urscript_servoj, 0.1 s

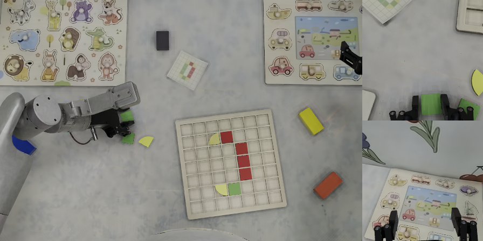R joints -5 12 25 -118 -14 53 54, 463 -322 202, 80 23 -55, 27 -96 -1, 71. L joints 2 38 19 -102 10 31 -59, 343 154 15, 21 -53 -82, -93 -36 0, 29. Camera 146 19 1019, 19 1 -98, 4 -100 0
servoj([-0.0800, 0.2148, 0.4429, -2.0584, -0.2434, 0.9314, 0.9372]) # right
rq_move(0) # right
servoj([0.0355, 0.6594, 0.3322, -1.7840, 0.1710, 0.5367, -1.0297]) # left
rq_move(151) # left

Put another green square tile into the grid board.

servoj([0.0393, 0.6577, 0.3330, -1.7853, 0.1730, 0.5363, -1.0271]) # left
rq_move(187) # left
